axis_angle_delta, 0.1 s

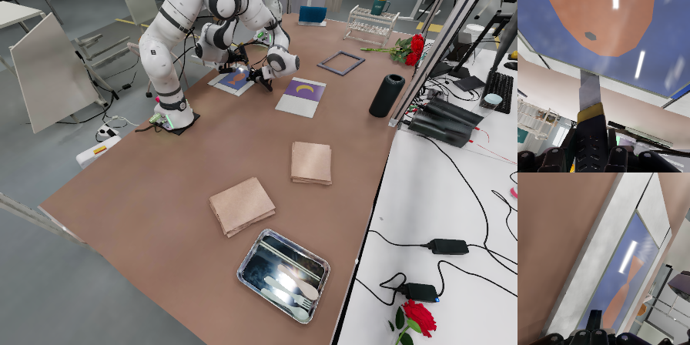R 119 -36 23, -88 -4 -48, -41 -46 79, 0. L 30 71 76, 23 86 -46, -93 6 -36, 33. Camera 819 -1102 767, -30 51 -80, 87 50 -1

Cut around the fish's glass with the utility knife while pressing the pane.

right position: -0.3 0.2 -1.7; rotation: -0.70 -0.70 0.10 1.1
left position: -2.6 0.2 -0.4; rotation: -0.48 -0.15 -0.86 0.7; gripper: 0.0
